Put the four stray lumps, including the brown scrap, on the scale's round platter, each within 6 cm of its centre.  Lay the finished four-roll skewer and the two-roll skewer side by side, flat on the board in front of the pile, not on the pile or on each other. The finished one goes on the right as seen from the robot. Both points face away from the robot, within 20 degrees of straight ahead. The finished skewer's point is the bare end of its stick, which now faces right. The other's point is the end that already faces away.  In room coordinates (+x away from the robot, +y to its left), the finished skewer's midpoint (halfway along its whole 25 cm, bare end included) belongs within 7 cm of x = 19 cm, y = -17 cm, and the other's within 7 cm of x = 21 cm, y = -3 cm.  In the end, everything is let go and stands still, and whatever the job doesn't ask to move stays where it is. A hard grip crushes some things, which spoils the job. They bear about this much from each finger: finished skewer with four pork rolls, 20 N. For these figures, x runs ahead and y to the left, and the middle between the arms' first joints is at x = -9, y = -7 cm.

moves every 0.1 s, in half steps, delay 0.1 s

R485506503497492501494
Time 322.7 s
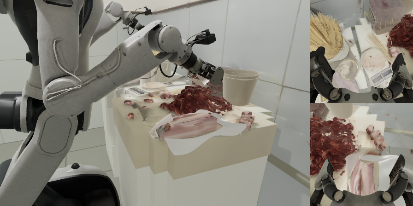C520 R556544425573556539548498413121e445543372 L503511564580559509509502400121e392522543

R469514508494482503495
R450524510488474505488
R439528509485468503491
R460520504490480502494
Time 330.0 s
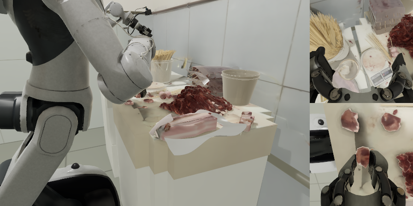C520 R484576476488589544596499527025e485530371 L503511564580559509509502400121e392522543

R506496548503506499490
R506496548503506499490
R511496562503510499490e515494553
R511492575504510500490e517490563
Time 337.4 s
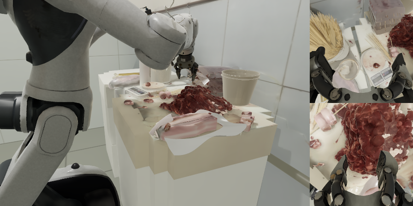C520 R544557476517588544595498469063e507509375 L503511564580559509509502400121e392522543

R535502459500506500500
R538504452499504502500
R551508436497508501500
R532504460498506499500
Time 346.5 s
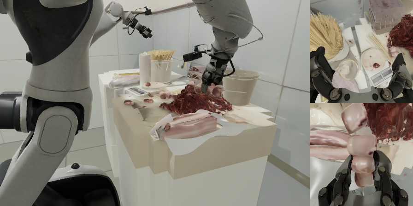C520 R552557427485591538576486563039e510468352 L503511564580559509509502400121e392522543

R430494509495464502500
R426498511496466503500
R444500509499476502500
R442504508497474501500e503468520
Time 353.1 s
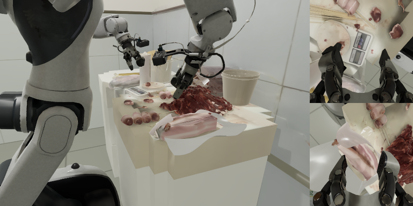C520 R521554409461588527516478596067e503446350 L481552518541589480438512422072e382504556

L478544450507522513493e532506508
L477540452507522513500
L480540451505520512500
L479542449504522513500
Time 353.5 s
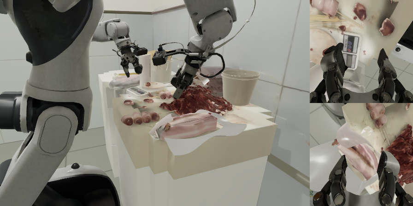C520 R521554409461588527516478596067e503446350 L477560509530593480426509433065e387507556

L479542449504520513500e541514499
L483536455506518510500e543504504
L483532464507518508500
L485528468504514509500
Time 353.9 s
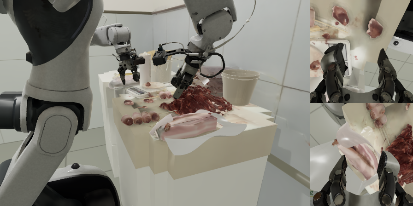C520 R521554409461588527516478596067e503446350 L473568500519596480417505444065e394511555

L490522472503510508500
L493518478502508505500e528490510
L497510487e526476520
L496508498504506502500
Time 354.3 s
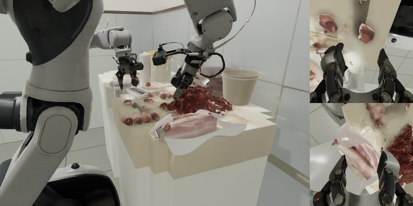C520 R521554409461588527516478596067e503446350 L470573494513597480413502450065e400513554

L495508493502506501500
L495510488501504503500
L497508489501504503500e522488509
L497508492e527482514
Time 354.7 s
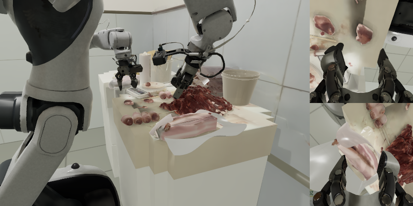C520 R521554409461588527516478596067e503446350 L469574492511597481412501453065e402512554

L497508496504504502500
L496508495
L498504495
Le513488509
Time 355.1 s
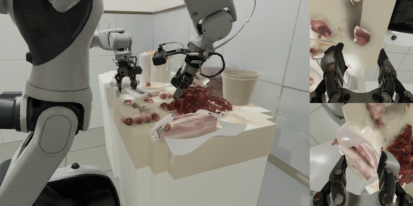C520 R521554409461588527516478596067e503446350 L469576491510598482411501455065e405510556

Le513486509
hold
hold
hold
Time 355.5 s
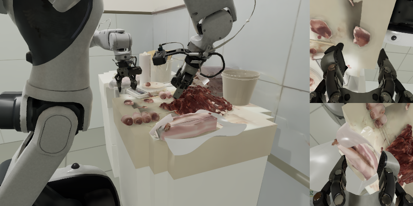C520 R521554409461588527516478596067e503446350 L469576491510598482411501455065e406509557

hold
L502524496
L504546493
L499554488
L499552488
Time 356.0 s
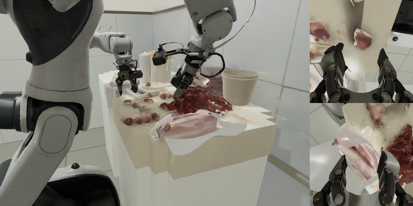C520 R521554409461588527516478596067e503446350 L470582491511598482411501454065e407510555

L499548488e514510491
L501544489e515508492
L503524495502502501460
L502506496500502500460
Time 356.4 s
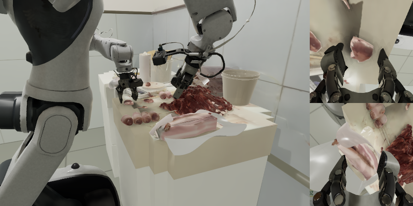C520 R521554409461588527516478596067e503446350 L470591489509598482411500455052e408513554

L502498496500502500460
L501500498500500500461
L501500498500500500461
L502500496498500499461
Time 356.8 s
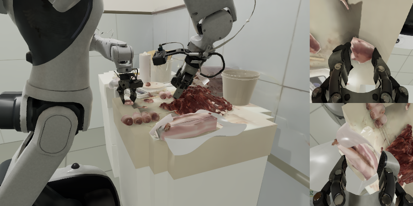C520 R521554409461588527516478596067e503446350 L470591489509598482411500455039e408513553

L499484502
L496468507
L498452512
L499444515
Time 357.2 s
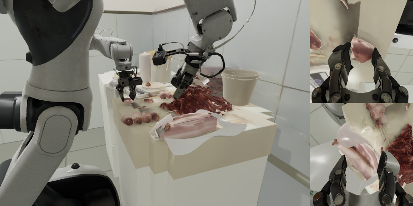C520 R521554409461588527516478596067e503446350 L469587489509598481411500455039e408511555

L499452515
L499462511
L499480506e507480513
L503492504e509486509
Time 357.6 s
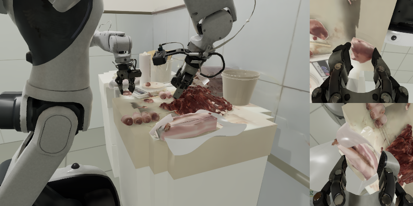C520 R521554409461588527516478596067e503446350 L468579491509598481411500455039e407507558

hold
hold
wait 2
L513494518500498500490
L528488537500494500490
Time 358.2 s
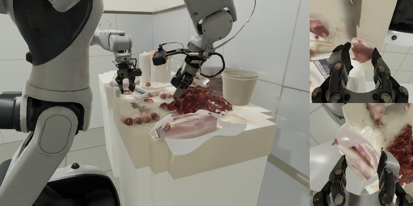C520 R521554409461588527516478596067e503446350 L469578492509598481411500455039e408505559

L543484556503490499490
L546484560503490499490
L545486557501490498490
L545488557501490498490
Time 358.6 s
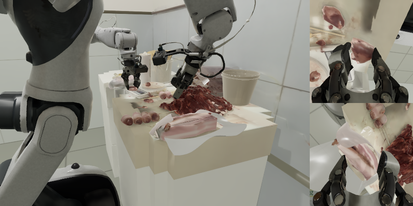C520 R521554409461588527516478596067e503446350 L476575502510598482413500450039e408502561

L546488560500490500490e512474511
L547486561500490500490e515474510
L547488565503490499490
L546492562501488498490
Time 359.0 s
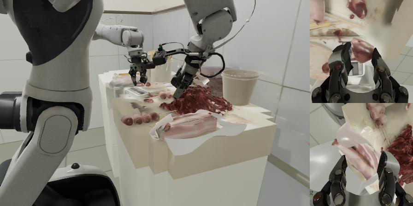C520 R521554409461588527516478596067e503446350 L485573513511598482417500445039e410498562

L546492560501488498490
L545492557500490500490
L547494556500492500490
L548494559501490498490
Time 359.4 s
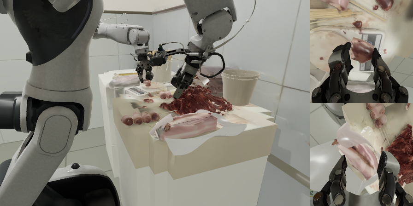C520 R521554409461588527516478596067e503446350 L493572525512598484421500439039e413497563

L547496558501490498490
L547498558500488500490
L546500555500488500490
L545504553500490500490
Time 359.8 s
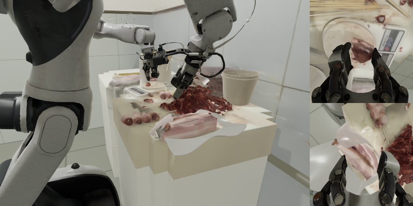C520 R521554409461588527516478596067e503446350 L502571537514598485426500433039e418497562

L540510545500490500490
L531510536501492498490
L521516524e520496497
L516520517e518496496
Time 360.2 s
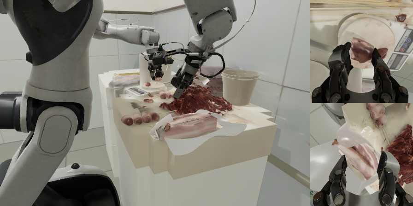C520 R521554409461588527516478596067e503446350 L509573545515598486430500429039e423497560

L511520514
L507512508
L504512505
L505512503
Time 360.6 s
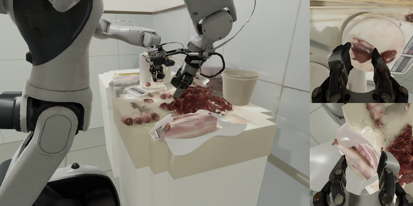C520 R521554409461588527516478596067e503446350 L511577548515598486430501429039e425497559

L504514502
L502514501
L499514502
L501514503
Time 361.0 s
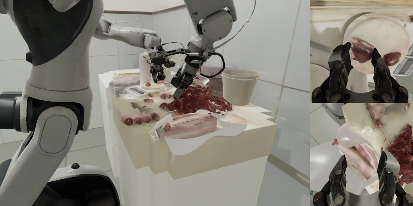C520 R521554409461588527516478596067e503446350 L512579549515598486430501429039e426498559

L502510501
L499506497499500502514
L499504497499500502513
L498502499500500500511
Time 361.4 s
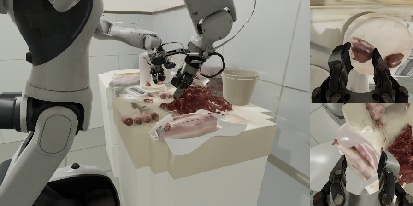C520 R521554409461588527516478596067e503446350 L512580549515598486430500428044e427498558

hold
hold
hold
hold
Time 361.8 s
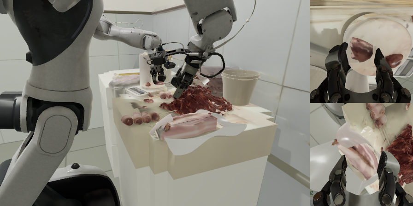C520 R521554409461588527516478596067e503446350 L512580549515598486430500429051e426498559

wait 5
L500474500
L498448504
L497438485501510498500
L489444465501520498500
L483474442498530499508
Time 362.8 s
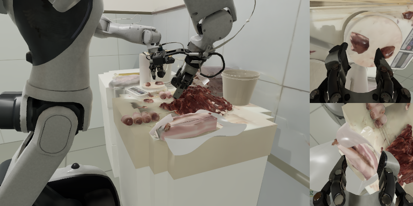C520 R521554409461588527516478596067e503446350 L510571547514598486427501432051e425496560

L481498436500536500508
L486508457499524502505
L486508452499520502506
L484510440500526500506e507494499
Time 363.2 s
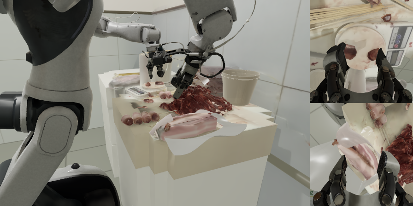C520 R521554409461588527516478596067e503446350 L507570537511598483415500448060e424495561

L483510437500526500500e509492500
L484508444500526500506
L484508435500530500505
L482510439499526502500
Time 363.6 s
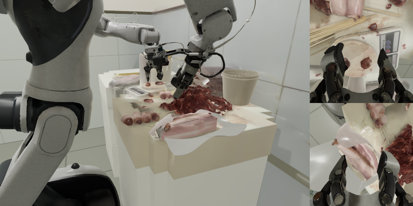C520 R521554409461588527516478596067e503446350 L504572526508598481407501463066e426495560

L480510438499528502505
L481512436500532500500
L485510443500526500500e521492495
L486508452500520500500e522486498
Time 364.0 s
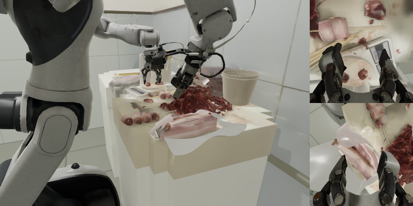C520 R521554409461588527516478596067e503446350 L500574514504598480401500483071e428497558

L488504462500520500500
L489504460500518500500
L492504467500514500500
L493504474500512500500e520484497
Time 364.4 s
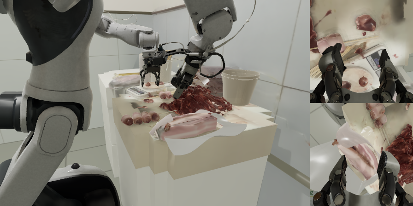C520 R521554409461588527516478596067e503446350 L498575505501598479400501496072e432495558

L493504478500510500500e521476499
L496502487502510501500
L496500487500508500500
L497500487
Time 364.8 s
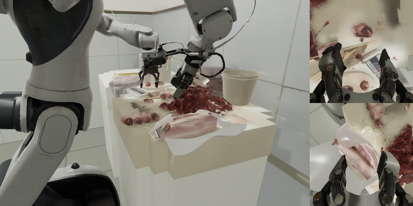C520 R521554409461588527516478596067e503446350 L497575502500598479400500502072e434493557

L496502487500506500500e516480499
L497504485502508501500e522476498
L499500493502506501500
L500500496
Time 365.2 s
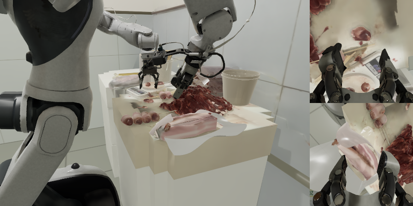C520 R521554409461588527516478596067e503446350 L496576500499598479400500505072e436490557

hold
hold
hold
L500510496509500500500
L500520491517500498500
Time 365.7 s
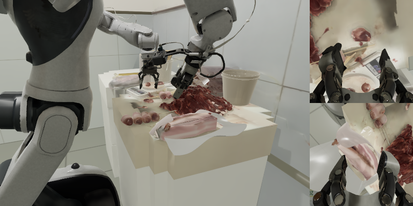C520 R521554409461588527516478596067e503446350 L496576500499598481400500505072e438490556

L498530483523502499500
L496538482528502499500e550502465
L495540484520502501500e541502469
L497538492511504501500
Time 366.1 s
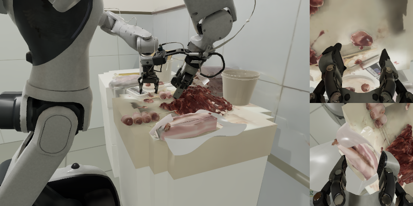C520 R521554409461588527516478596067e503446350 L496583497500600497400500505072e444492551

L500540500
L497544496
L498528499502500501460
L496510498500500500460
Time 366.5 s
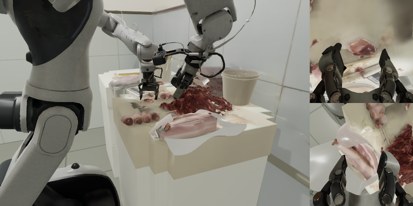C520 R521554409461588527516478596067e503446350 L496590497500600500400500506066e446495548

L499500497500500500460
L498500499500498500460
L500500500500500500460
L498500499500500500460
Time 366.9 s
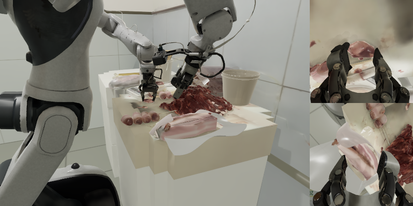C520 R521554409461588527516478596067e503446350 L496591497500600500400500506045e446495548

L501484503
L501468507
L504452513
L504444518e499456520
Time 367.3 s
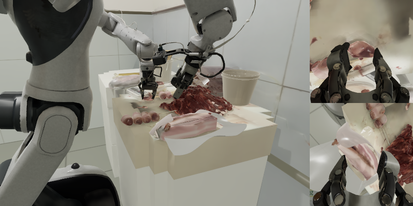C520 R521554409461588527516478596067e503446350 L495586498500600500400500506045e446492550

L506450514e501458516
L506460514
L501480507
L503492504
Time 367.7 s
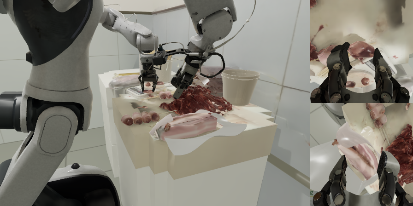C520 R521554409461588527516478596067e503446350 L496579500500600500400500506045e446487552

hold
hold
L500492522500492500490
L498484542500484500490
L499480563500476500490
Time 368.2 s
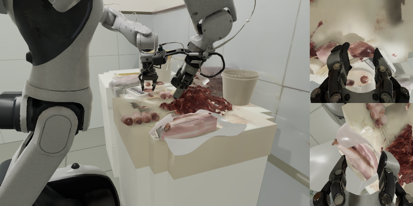C520 R521554409461588527516478596067e503446350 L496577504500600500400500501045e443485554

L499480567500474500490
L501484559501478498490
L499484558501476498490
L498484564500472500490
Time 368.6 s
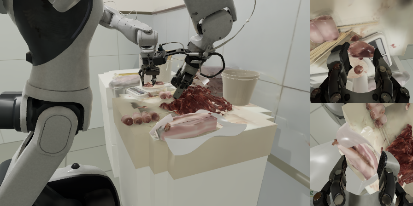C520 R521554409461588527516478596067e503446350 L495574515500600500401500486045e437482559

L499488558500476500490
L501490559501478498490
L499492567500476500490
L498492569500476500490
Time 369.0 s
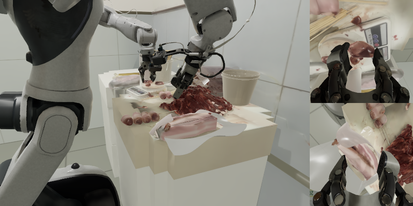C520 R521554409461588527516478596067e503446350 L494572528500600500406500467045e431480563

L498496569501474498490
L499498572501468498490
L497500553500476500490
L498508544500480500490
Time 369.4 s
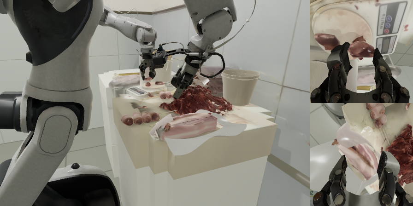C520 R521554409461588527516478596067e503446350 L494571541500600501413500450045e426479565

L498514542500480500490
L498512535500484500490
L498516521500494500490
L498520517
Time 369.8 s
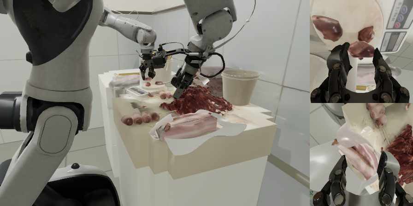C520 R521554409461588527516478596067e503446350 L494573547500600500418501442045e424479565

L498522517
L497516510
L497512505
L498512504
